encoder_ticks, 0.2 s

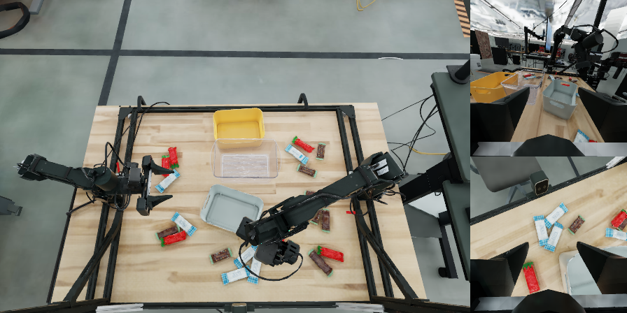R joints 23 109 88 -44 -10 -38, -210 -61 122, -32 30 -90, 46 88 13, 80. L joints -14 7 1 3 -17 -7, -13 220 183, 4 -100 -4, -99 -4 10, 80. Camera -295 7 1033, 40 1 -91, -1 -100 -1
2315,3293,3049,1543,1933,1613,80,1885,2128,2064,2077,1857,1972,80

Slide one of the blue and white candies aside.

2335,3402,3143,1488,1919,1571,80,1885,2128,2064,2077,1857,1972,80
